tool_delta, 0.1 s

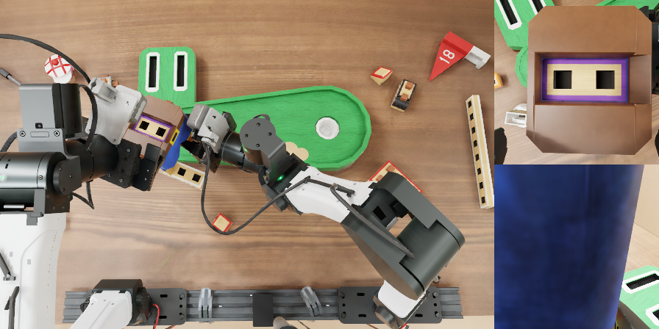R -130 736 289, -90 15 41, 40 -7 91, 43. L -185 635 219, 26 86 44, 92 -8 -39, 98. Camera 907, -1 96 28, 100 1 0

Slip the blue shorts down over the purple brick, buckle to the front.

R506506466499490498487 L509505486498505504499
